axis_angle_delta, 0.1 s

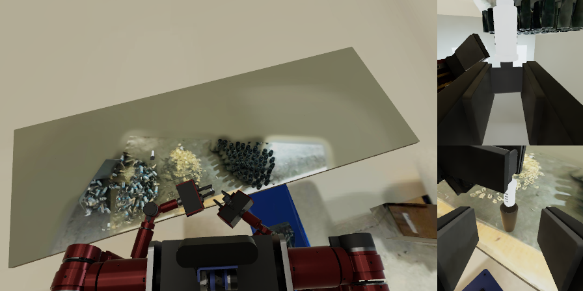R 303 -24 87, 62 61 -50, 70 -71 0, 46. L 340 21 105, 34 -94 -7, 94 34 1, 21. Camera 30 -2 1269, 42 -2 -91, -6 -100 0

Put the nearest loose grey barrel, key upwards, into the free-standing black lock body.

right position: 0.0 0.0 0.0; gripper: 4.6
left position: 0.0 0.0 -0.7; rotation: 0.75 0.63 0.21 0.1; gripper: 1.4
